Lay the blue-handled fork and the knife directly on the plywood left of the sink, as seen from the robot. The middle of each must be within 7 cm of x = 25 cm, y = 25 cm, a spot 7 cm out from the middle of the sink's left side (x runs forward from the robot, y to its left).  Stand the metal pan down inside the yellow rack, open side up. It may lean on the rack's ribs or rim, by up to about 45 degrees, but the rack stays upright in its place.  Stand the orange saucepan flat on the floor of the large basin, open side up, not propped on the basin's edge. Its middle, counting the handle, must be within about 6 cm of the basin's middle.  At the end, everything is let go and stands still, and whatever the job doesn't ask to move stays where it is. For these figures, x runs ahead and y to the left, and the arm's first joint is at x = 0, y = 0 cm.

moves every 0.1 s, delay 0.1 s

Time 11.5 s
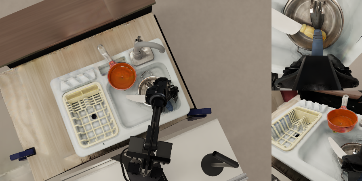C581 R526845290517596480423500436030

R499503498500501500470
R499503498500501500477
R499503498500500500477
R499503497500500500477
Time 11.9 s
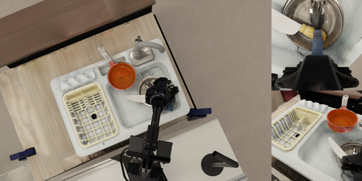C581 R526845290517597480423500436023

R498496500
R496489501
R496482502503500503490
R496478501506500506490
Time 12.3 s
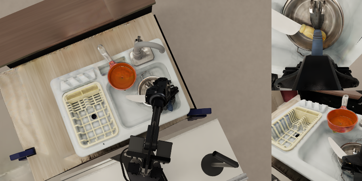C581 R525844289517596479423499436023

R494473501510501509490
R492472500513502511490
R487471498513501509490
R483470495511501508490
